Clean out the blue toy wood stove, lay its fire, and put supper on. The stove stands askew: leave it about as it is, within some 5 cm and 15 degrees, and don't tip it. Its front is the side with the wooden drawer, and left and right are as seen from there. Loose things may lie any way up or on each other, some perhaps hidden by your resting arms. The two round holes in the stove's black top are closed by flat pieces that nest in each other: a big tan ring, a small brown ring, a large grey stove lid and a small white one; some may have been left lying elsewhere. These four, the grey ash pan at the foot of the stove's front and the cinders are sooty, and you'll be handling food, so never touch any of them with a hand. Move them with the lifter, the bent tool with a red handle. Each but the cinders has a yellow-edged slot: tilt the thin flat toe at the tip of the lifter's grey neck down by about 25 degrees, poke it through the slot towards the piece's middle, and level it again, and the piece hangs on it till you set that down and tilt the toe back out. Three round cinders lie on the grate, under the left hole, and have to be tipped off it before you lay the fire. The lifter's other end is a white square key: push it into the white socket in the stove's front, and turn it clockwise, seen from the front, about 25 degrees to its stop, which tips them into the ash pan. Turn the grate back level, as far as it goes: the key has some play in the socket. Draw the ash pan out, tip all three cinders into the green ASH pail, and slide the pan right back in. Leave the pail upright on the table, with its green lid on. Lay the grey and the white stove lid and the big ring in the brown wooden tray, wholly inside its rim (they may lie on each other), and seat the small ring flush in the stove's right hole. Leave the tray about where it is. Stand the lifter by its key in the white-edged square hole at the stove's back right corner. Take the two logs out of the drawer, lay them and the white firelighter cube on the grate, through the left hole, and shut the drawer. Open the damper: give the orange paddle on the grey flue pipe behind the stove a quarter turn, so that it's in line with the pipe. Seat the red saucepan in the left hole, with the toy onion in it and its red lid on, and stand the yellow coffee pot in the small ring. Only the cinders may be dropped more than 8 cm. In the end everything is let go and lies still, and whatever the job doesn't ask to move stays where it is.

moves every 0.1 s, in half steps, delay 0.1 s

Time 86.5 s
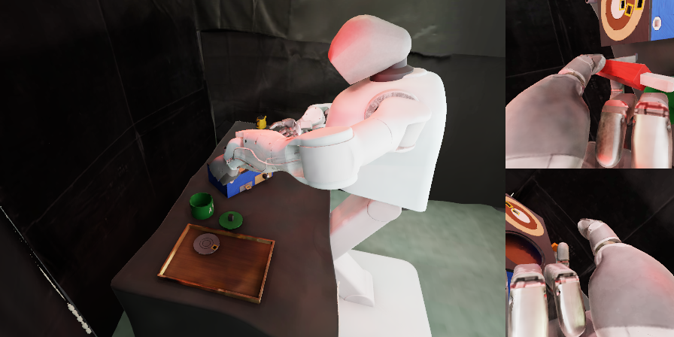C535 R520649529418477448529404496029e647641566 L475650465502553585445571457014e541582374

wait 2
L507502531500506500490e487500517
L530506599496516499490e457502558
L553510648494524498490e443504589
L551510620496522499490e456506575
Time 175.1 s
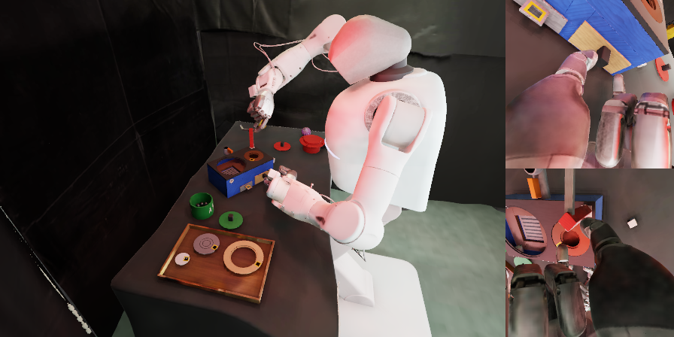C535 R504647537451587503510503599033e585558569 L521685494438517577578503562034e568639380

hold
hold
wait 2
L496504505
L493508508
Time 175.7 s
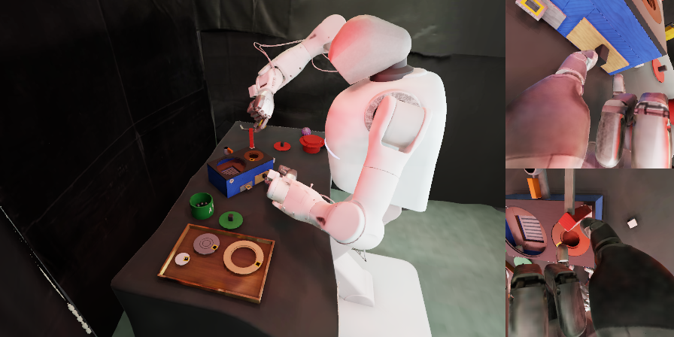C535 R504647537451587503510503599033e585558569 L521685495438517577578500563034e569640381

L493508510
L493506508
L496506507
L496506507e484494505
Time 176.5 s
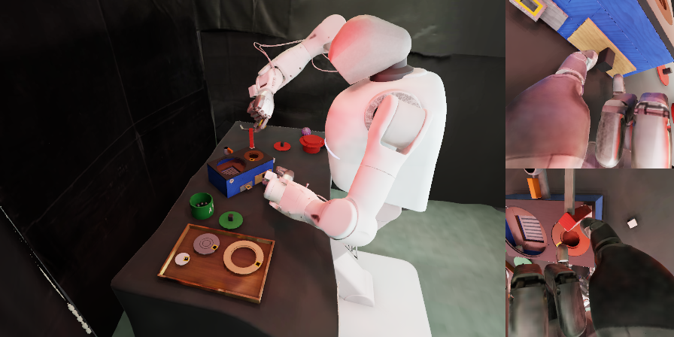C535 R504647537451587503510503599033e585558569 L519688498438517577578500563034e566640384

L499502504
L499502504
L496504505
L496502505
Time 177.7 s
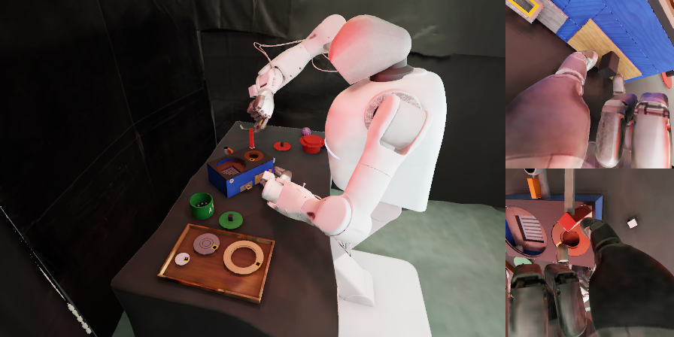C535 R504647537451587503510503599033e585558569 L517690500438517577578500563023e563641387

L499500502499500502490
L499500502500500500490
L500500500500500500490
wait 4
L507498492
L514498481
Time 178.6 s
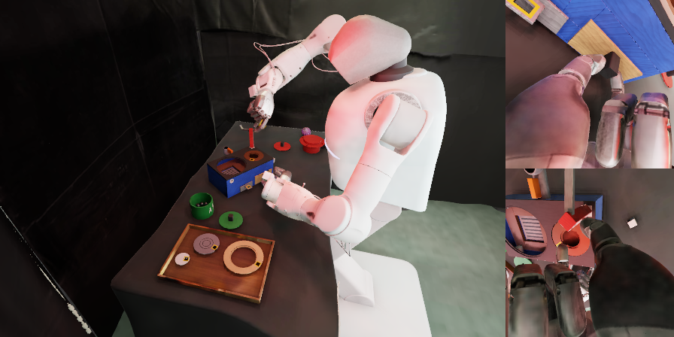C535 R504647537451587503510503599033e585558569 L517690500439517577578500562013e563640387

L513500483
L513500483
L517500480
L513500485
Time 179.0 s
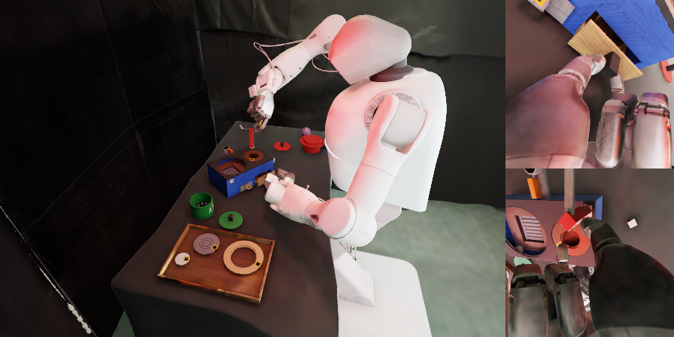C535 R504647537451587503510503599033e585558569 L520690496439517577578500562013e565639383

L513500485
L515500479
L513500483
L511500485
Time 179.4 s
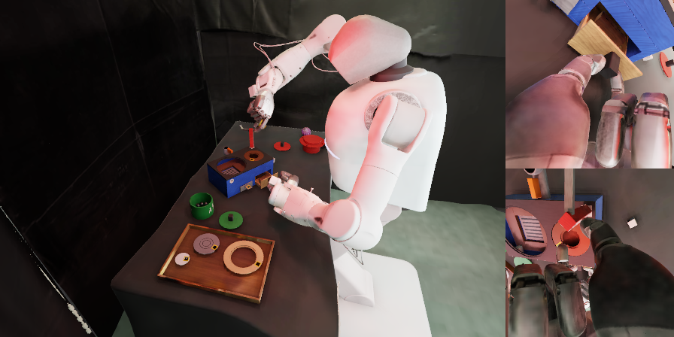C535 R504647537451587503510503599033e585558569 L523690492439517577578500562013e567637379

L511500485
L510500486
L510500488
L510500488
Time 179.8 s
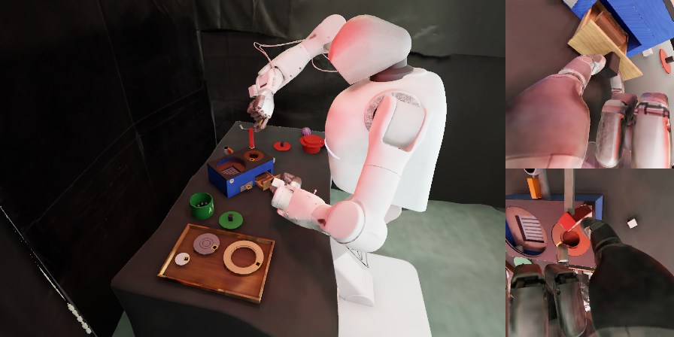C535 R504647537451587503510503599033e585558569 L526690489439517577578500562013e568636377

L507500490
L507500492
L507498492
L507498492
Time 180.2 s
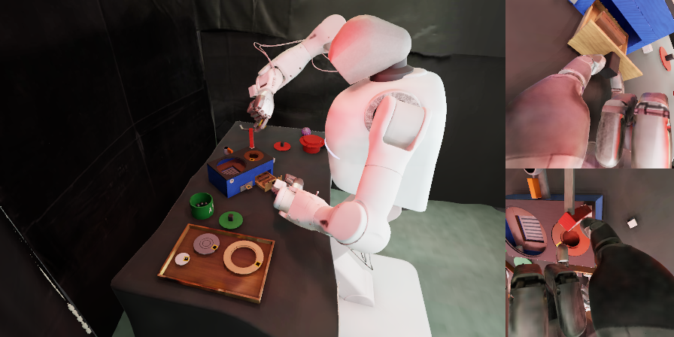C535 R504647537451587503510503599033e585558569 L527690487439517577578500562013e569635375

L504500493
L504500495
L504500495
L504500495
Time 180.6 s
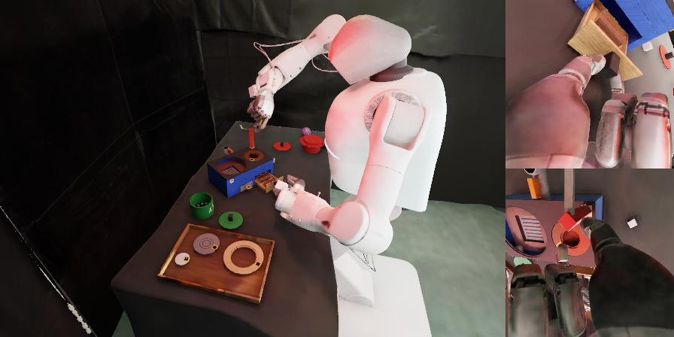C535 R504647537451587503510503599033e585558569 L528690486439517577578500562013e569634374

L504498495
L504498493
L504500493
L504500495
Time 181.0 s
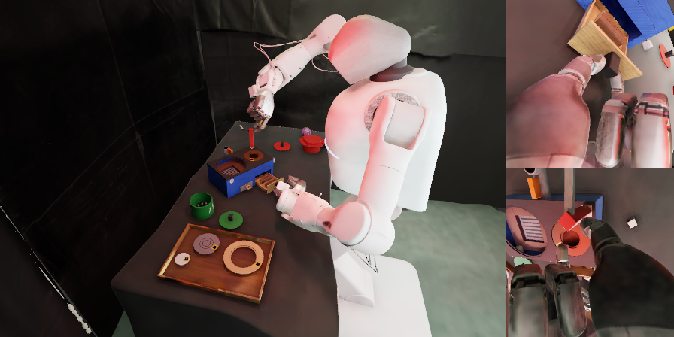C535 R504647537451587503510503599033e585558569 L529690484439518577578500562013e570633372

L504500495
L504500493
L504498493
L503498497
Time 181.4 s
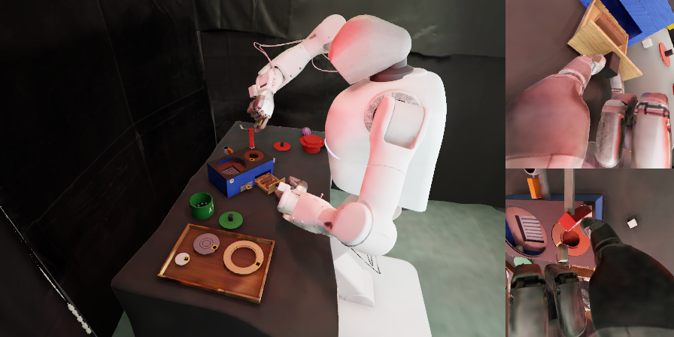C535 R504647537451587503510503599033e585558569 L530690483439517577578500562013e570633372

hold
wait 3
L500500500500500500524
L500500500500500500524
L500500500500500500514
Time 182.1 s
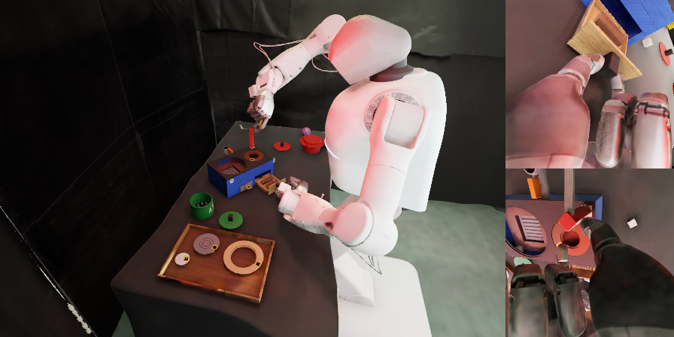C535 R504647537451587503511503599033e585558569 L531690483439517577578500562023e571632371

hold
hold
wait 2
L504496495
L507490492
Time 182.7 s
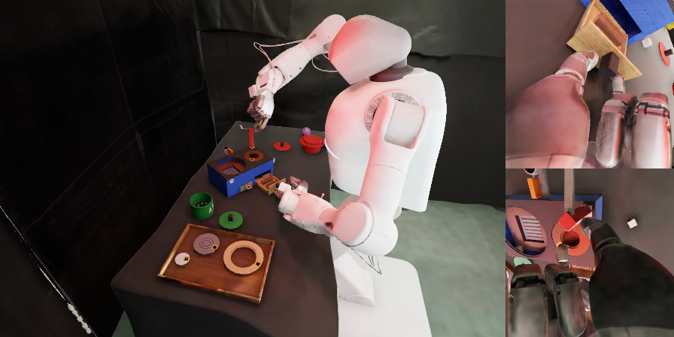C535 R504647537451587503511503599033e585558569 L531690483439517577578500562031e571632371

L507490490
L508492488
L508490486
L510486486
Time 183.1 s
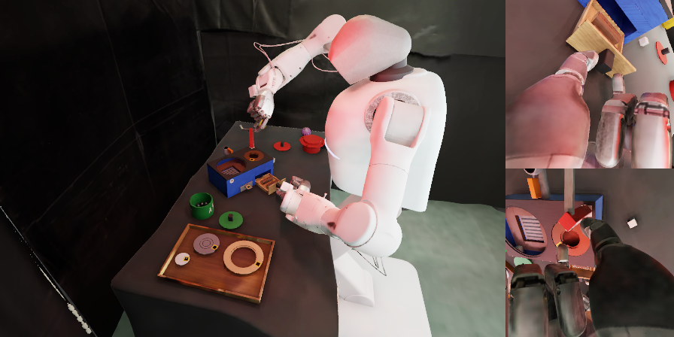C535 R504647537451587503511503599033e585558569 L533688481439517577578500562031e571630368

L511486485
L511488485
L505494491
hold
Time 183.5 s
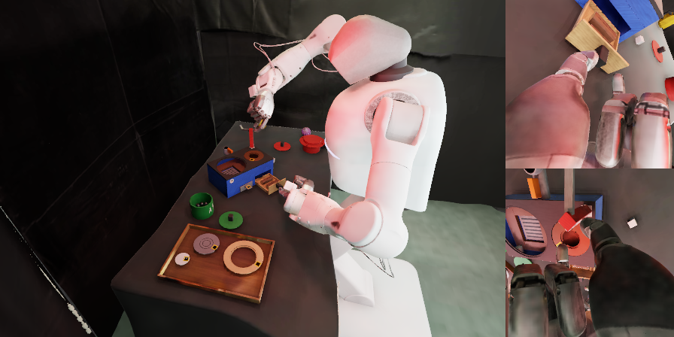C535 R504647537451587503511503599033e585558569 L535685478439517577578500562031e572626365

hold
hold
R502500492498502499500e503502503
R508496473494510498500e510506514
R515488452489518496500e520510523
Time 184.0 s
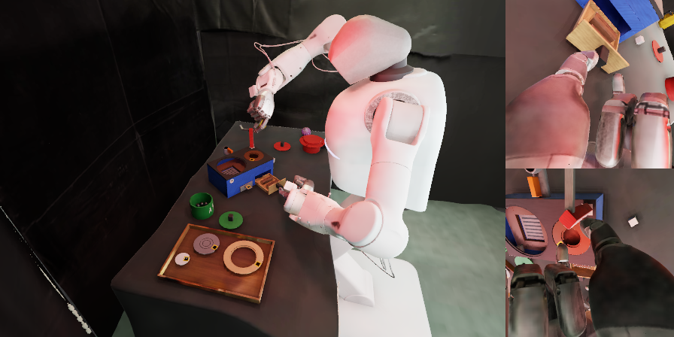C535 R505647535451587503513504599033e586558570 L535685478439517577578500562031e572626365

R523478440487522496500e528516532
R530468436487524494500e535518536
R535460442487522494500e536520534
R535460452491518495500e535518529
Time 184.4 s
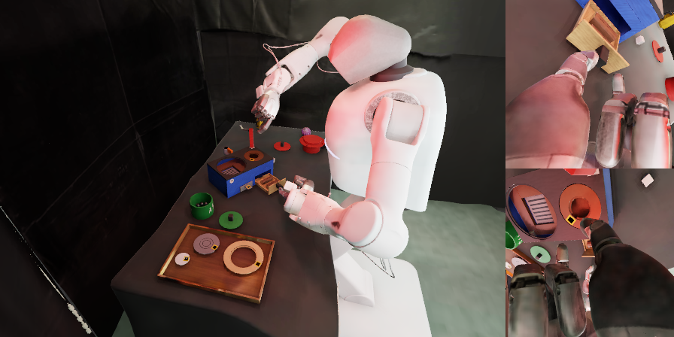C535 R510642522455589503529512595033e592561577 L535685478439517577578500562031e572626365

R531466468495514496500e528514523
R520478483496508499500e519510514
R506492494e506504506
hold
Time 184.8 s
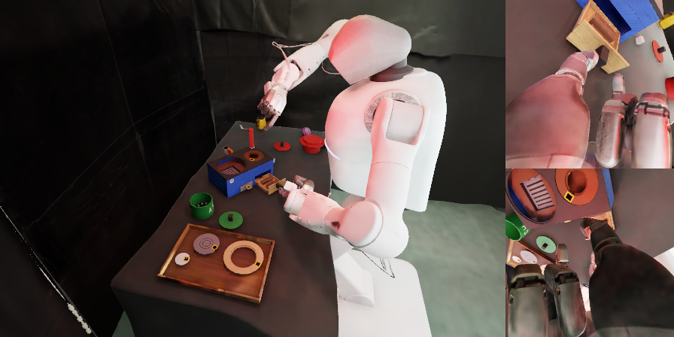C535 R516636516457590503537514592033e597564581 L535685478439517577578500562031e572626365

hold
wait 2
R499506498499504498500e494502498
R494526486497512495500e481512494
R490552472496520493500e464524489
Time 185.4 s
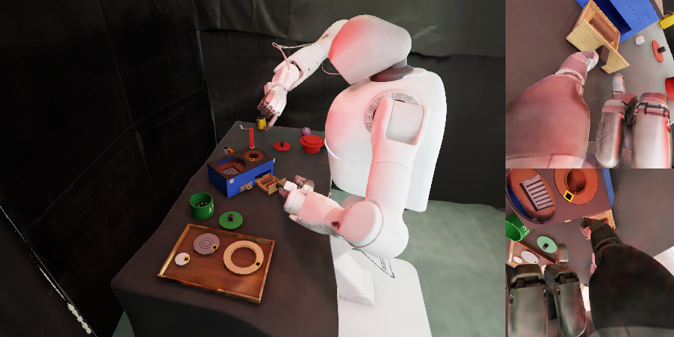C535 R515637515459591504540515590033e595565580 L535685478439517577578500562031e572626365

R491576460493526489500e453536483
R498594453494530486500e444550479
R506604452498534485500e443560474
R515608450500534485500e446568471
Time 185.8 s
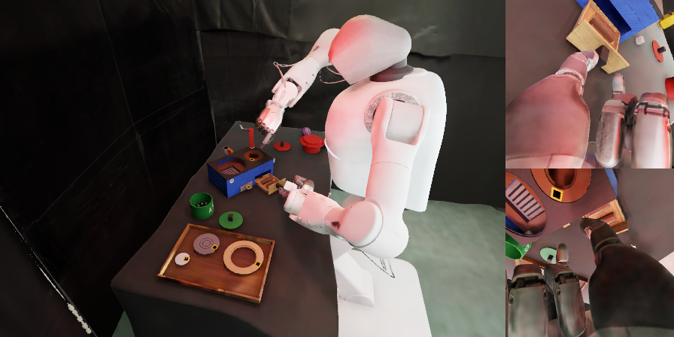C535 R514654506468594508560514578033e586574577 L535685478439517577578500562031e572626365

R525606451502530486500e451572468
R534596456506526487500e460570467
R536578463507522490500e469562470
R532558472507516492500e480548475
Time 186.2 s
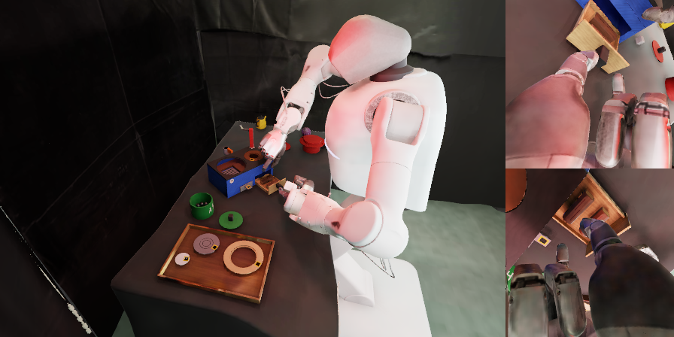C535 R519676497480596517578505563033e576588570 L535685478439517577578500562031e572626365

R520534483504508495500e488530484
R507512492e495510494
hold
hold
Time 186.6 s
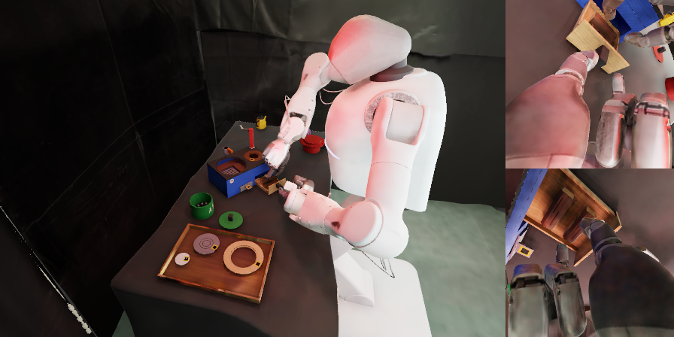C535 R522682494484597521581501558033e574594567 L535685478439517577578500562031e572626365

hold
hold
R500506500500500500526
R500510500500500500526
R500506500500500500513
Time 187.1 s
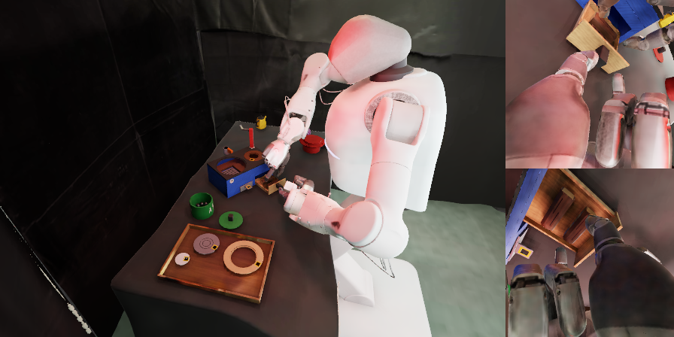C535 R522683494484597521581501558051e573594567 L535685478439517577578500562031e572626365

R498506499
R499510498
R501508498
R500506500
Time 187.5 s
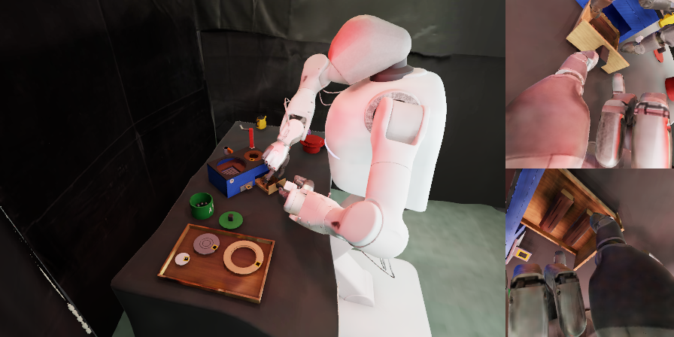C535 R522684494484597521581501558058e573595567 L535685478439517577578500562031e572626365

R498508499
R501508498
R501506498
R498506499
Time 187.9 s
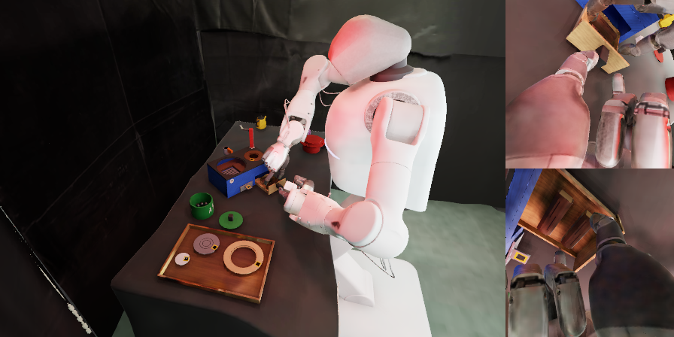C535 R522686494484597521581501558058e573596566 L535685478439517577578500562031e572626365

R500506500e505514504
R500506500e505514504
R502508501
R500506500
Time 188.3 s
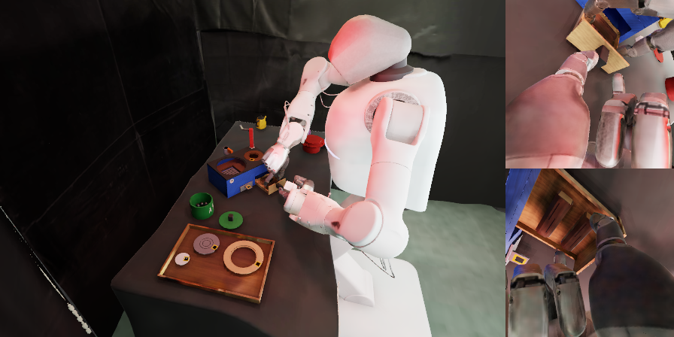C535 R522687494484597521581501558058e573598566 L535685478439517577578500562031e572626365

R500506500
R500508500
R501508498
R501504498500500500495
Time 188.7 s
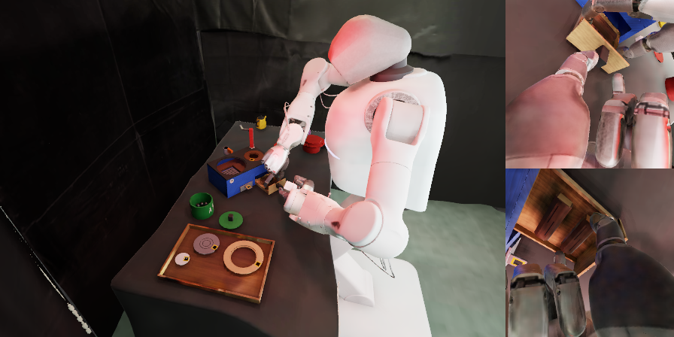C535 R522689494484597521581501558058e573599566 L535685478439517577578500562031e572626365

R498500499500500500495
R500500500500500500495
R500500500500500500495
R500500500500500500495
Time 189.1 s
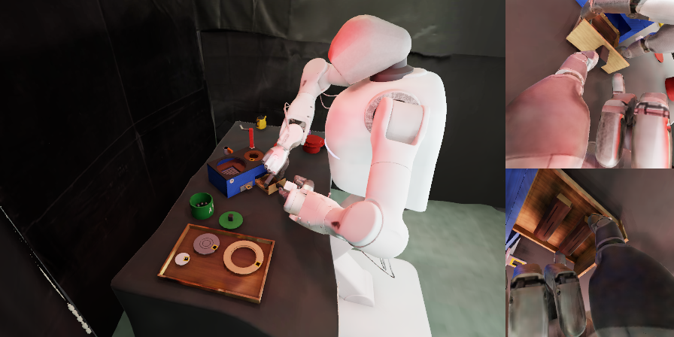C535 R522689494484596521581501558054e573599566 L535685478439517577578500562031e572626365

R500500500500500500495
R500500500500500500495
R500500500500500500495
R500500500500500500507
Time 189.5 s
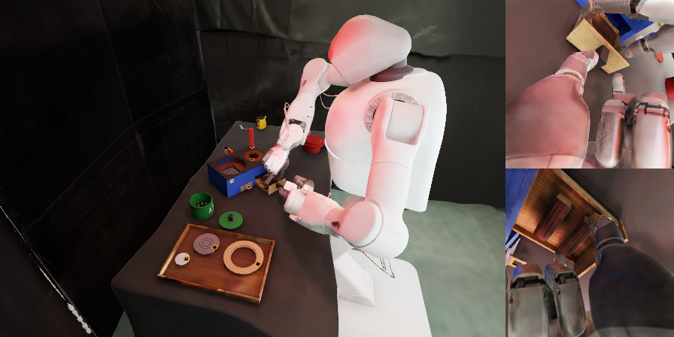C535 R522689494484596521581501558054e573599566 L535685478439517577578500562031e572626365

hold
hold
hold
R500490500
R500480500
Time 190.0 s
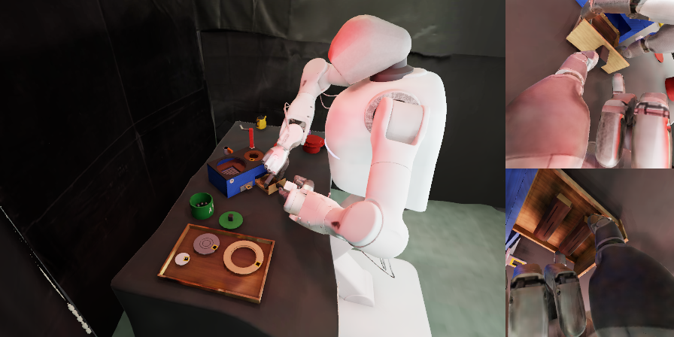C535 R522689494484597521581501558054e573599566 L535685478439517577578500562031e572626365

R500476500
R500476500
R499478502
R499478502
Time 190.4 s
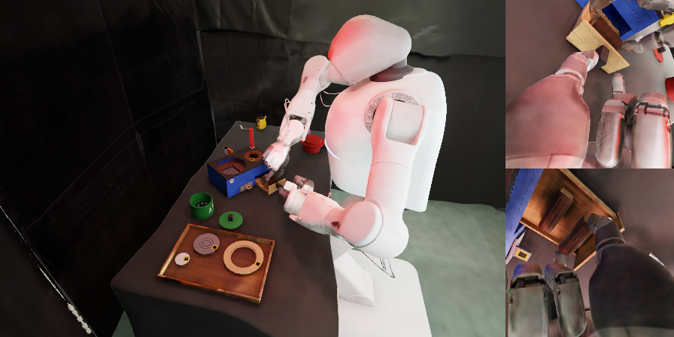C535 R522684493484596521582501558054e574596567 L535685478439517577578500562031e572626365

R500476500
R500476500
R500488500
hold
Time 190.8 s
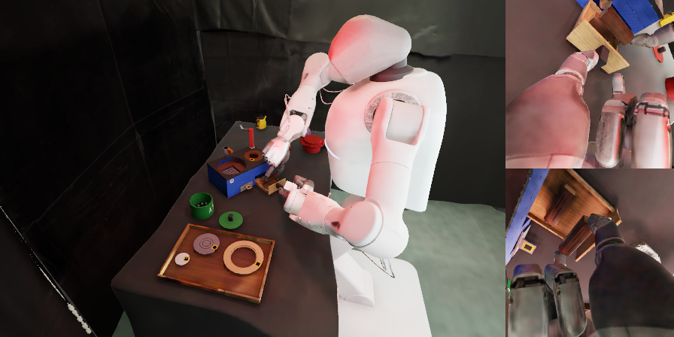C535 R522679493484596521582501558054e574594568 L535685478439517577578500562031e572626365

hold
hold
R494496500497500497500e501500502
R472484502489504488500e501500502
R449466503481510482500e501502502
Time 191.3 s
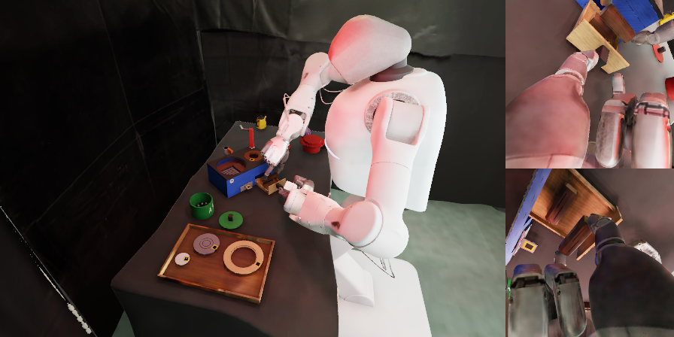C535 R520678494487597519582500557054e574594568 L535685478439517577578500562031e572626365

R437446500473510479500e501502502
R439436500467508479500e501502502
R449436501469506484500e503502503
R468456501480504492500e501500502
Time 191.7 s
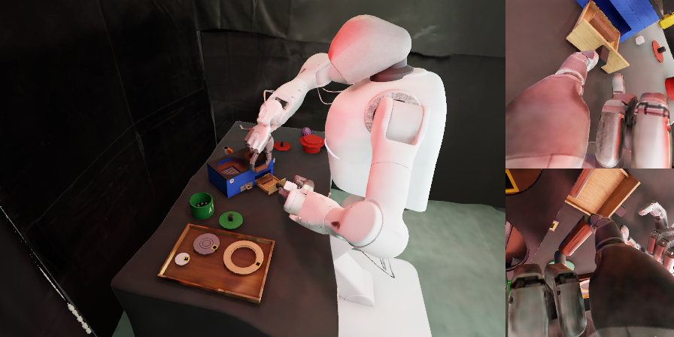C535 R508666494503600498585499552054e575594569 L535685478439517577578500562031e572626365

R489484501492502498500e502500501
hold
hold
hold
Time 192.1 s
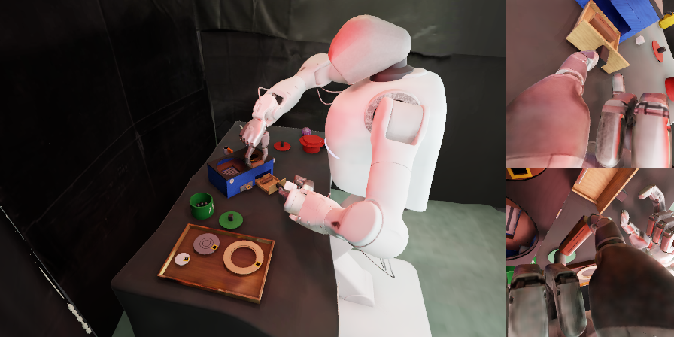C535 R505663494505599492586500551054e575594568 L535685478439517577578500562031e572626365

hold
R489500501e495502494
R467500507497500497500e486502483
R445498508494500494500e476504470
R434494509493502496500e470504462
R437490508493502496500e471504458
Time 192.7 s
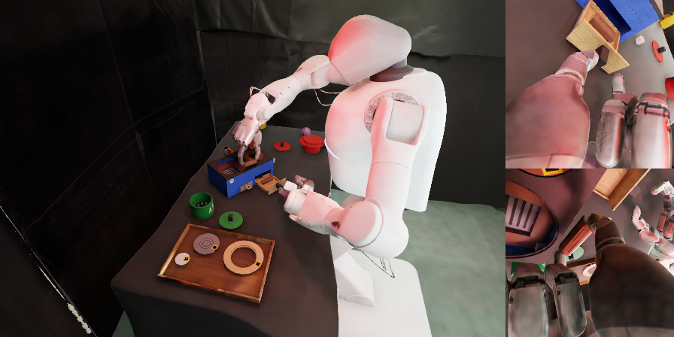C535 R496662496508599489586499550054e571595564 L535685478439517577578500562031e572626365

R448490505493500496500e476504463
R470494501e485502474
R490498499e494500492
hold
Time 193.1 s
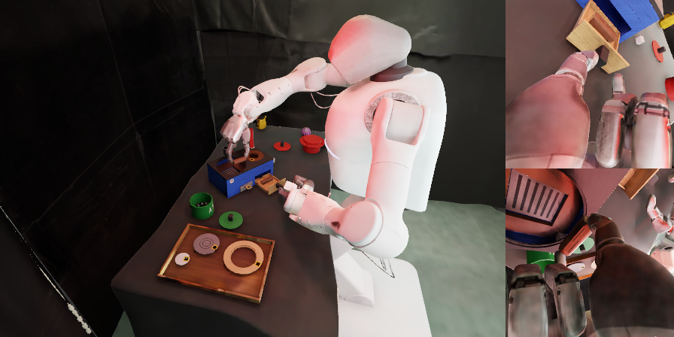C535 R487661497510598485587499550054e567596558 L535685478439517577578500562031e572626365

hold
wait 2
R498504499499500498500e497502495
R489514501495502494500e491504483
R479524502494502494500e485508468
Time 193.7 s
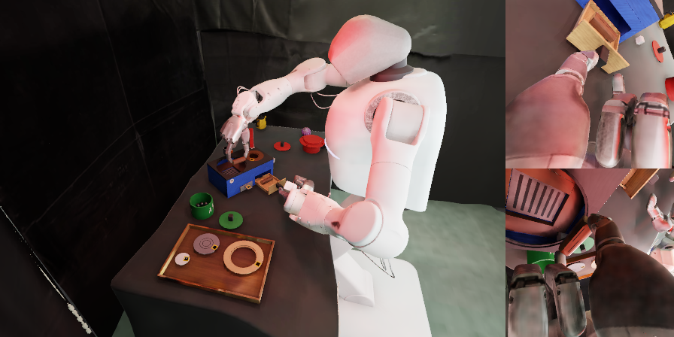C535 R486662498511598484587498549054e566596556 L535685478439517577578500562031e572626365

R475524501493502496500e483510461
R477518499492502498500e486510464
R485510502e491506476
R494504500e497502491
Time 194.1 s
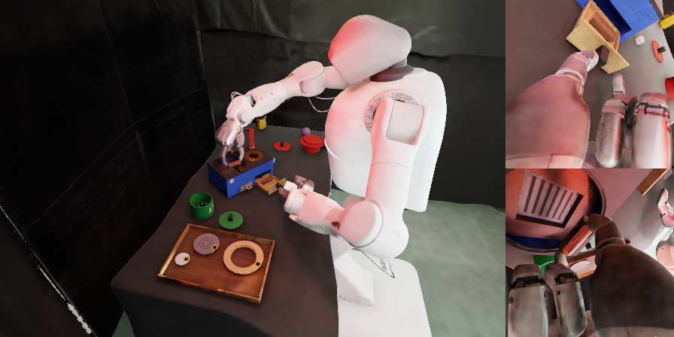C535 R481666498513597479588499548054e563598549 L535685478439517577578500562031e572626365

hold
hold
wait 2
R500508500
R501516498
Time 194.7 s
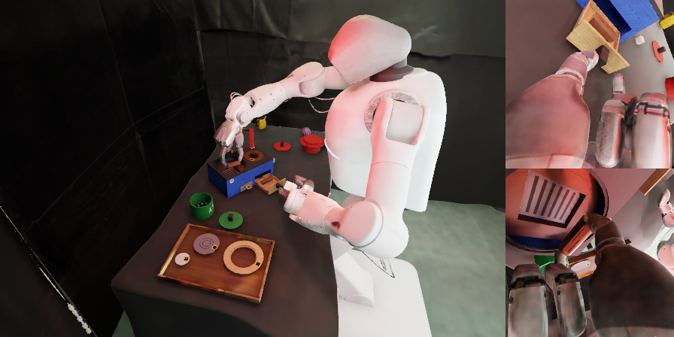C535 R481666498513597479588499548054e562598548 L535685478439517577578500562031e572626365

R502518499
R502516501
R500516500
R500514500
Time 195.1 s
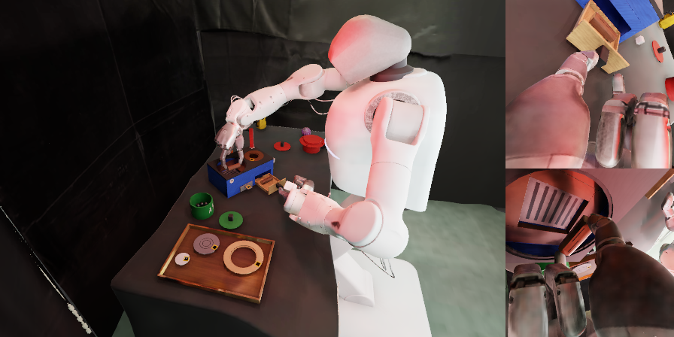C535 R481670498513597478588499548054e562600547 L535685478439517577578500562031e572626365

R500512500
R500508500
R500508500
R500508500
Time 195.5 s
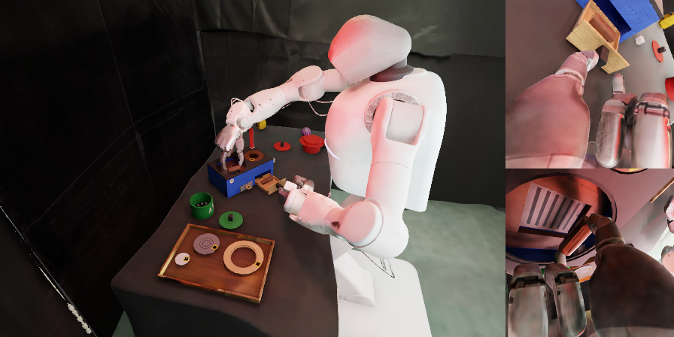C535 R481672498513597478588499548054e562602546 L535685478439517577578500562031e572626365

R501508498
R500508500
R500508500
R500508500
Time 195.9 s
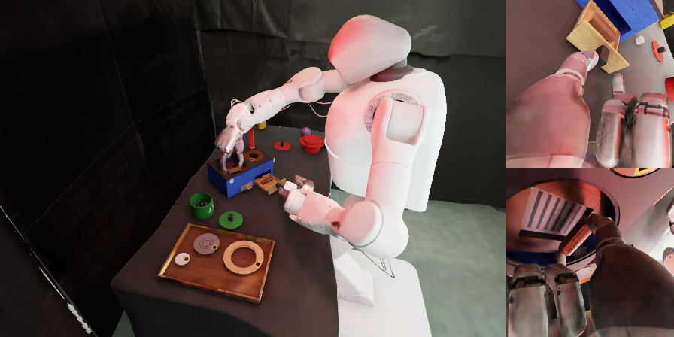C535 R481674498513597478588499548054e562603545 L535685478439517577578500562031e572626365

R500508500
R500504500
R500504500
R500506500
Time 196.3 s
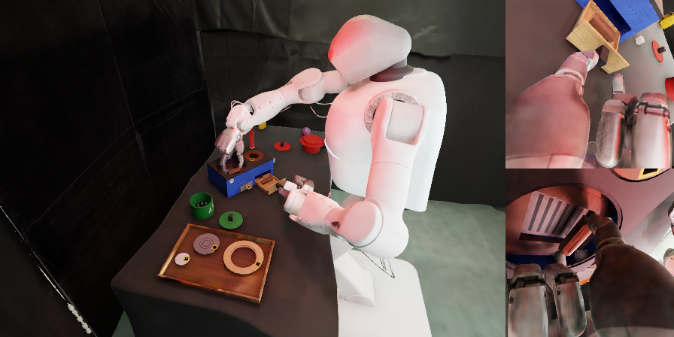C535 R481675498513597478588499548054e562604544 L535685478439517577578500562031e572626365

R500508500
R500508500
R502508501
R502506501
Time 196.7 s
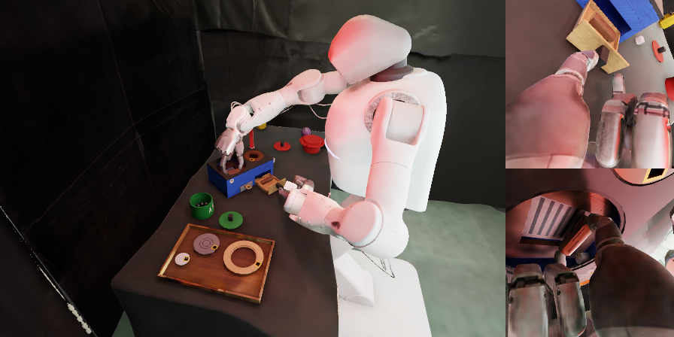C535 R481677498513597478588499548054e562604544 L535685478439517577578500562031e572626365

hold
hold
hold
hold
R500502500500500500514
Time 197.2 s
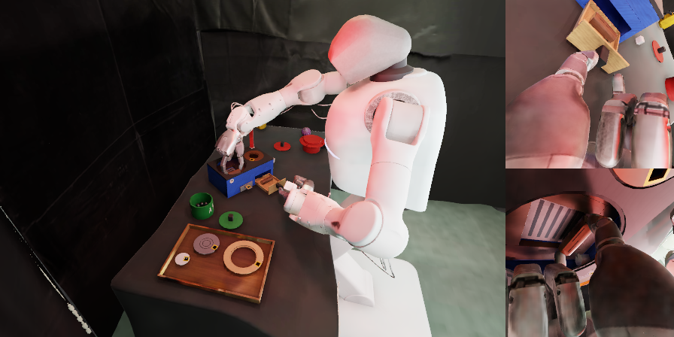C535 R481677498513597478588499548054e562605543 L535685478439517577578500562031e572626365

R500502500500500500508
hold
hold
hold
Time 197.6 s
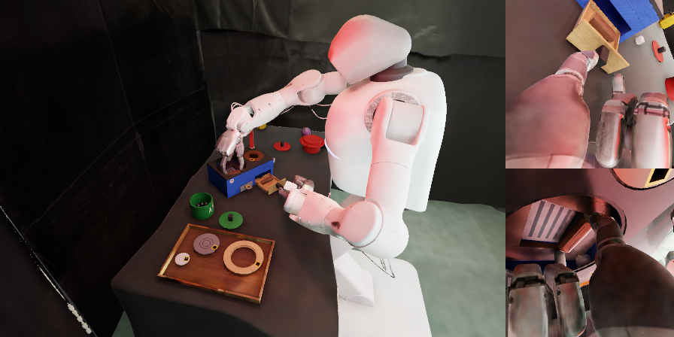C535 R481677498513597478588499548059e562605544 L535685478439517577578500562031e572626365

R500488500
R500476500
R498472501
R498474501
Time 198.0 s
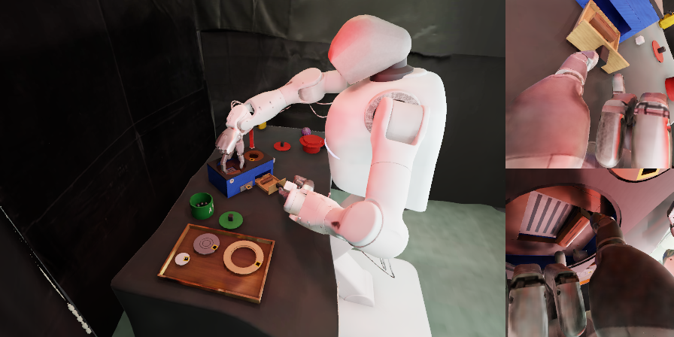C535 R481674498513597479587499549059e562603545 L535685478439517577578500562031e572626365

R499474502
R499474502
R498474501
R499474502
